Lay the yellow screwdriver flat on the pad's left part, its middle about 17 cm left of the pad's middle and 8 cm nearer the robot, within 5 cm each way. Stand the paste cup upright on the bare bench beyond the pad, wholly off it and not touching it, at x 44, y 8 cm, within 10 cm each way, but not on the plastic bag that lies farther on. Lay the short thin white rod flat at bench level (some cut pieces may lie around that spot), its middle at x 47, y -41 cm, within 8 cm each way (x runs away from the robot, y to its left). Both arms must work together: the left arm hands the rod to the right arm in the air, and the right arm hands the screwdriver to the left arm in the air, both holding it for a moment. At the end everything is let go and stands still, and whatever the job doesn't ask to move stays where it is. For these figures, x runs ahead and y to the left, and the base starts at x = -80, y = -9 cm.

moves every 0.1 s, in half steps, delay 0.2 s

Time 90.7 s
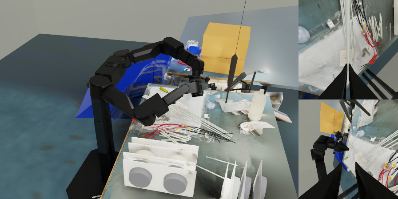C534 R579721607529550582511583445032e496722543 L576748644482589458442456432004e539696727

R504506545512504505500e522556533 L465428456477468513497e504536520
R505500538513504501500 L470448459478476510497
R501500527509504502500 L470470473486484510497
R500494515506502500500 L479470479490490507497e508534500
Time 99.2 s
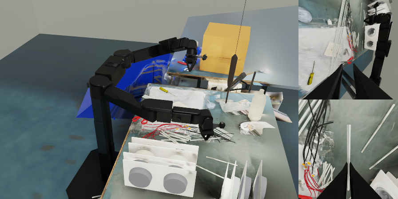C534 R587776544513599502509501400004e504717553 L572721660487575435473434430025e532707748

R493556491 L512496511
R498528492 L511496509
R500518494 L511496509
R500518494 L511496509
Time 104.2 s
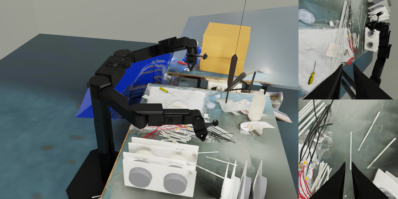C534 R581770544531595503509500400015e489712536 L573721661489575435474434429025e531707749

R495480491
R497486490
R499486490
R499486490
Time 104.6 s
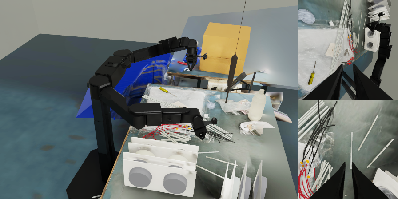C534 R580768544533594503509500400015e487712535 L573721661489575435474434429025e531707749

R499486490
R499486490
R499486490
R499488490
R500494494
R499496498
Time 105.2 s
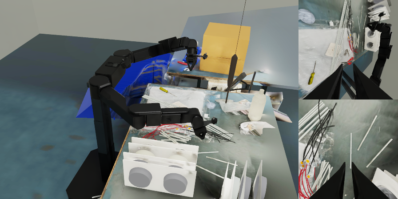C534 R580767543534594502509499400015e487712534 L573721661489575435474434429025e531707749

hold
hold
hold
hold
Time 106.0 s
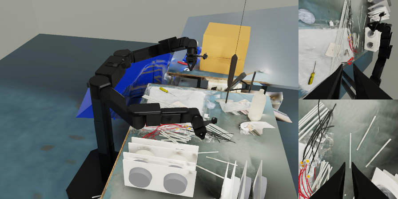C534 R580767543534594502508499400015e486711534 L573721661489575435474434429025e531707749

hold
hold
hold
hold
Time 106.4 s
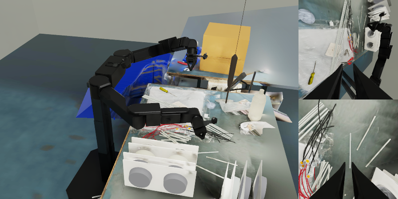C534 R580766543534594502508499400015e486711534 L573721661489575435474434429025e531707749

done
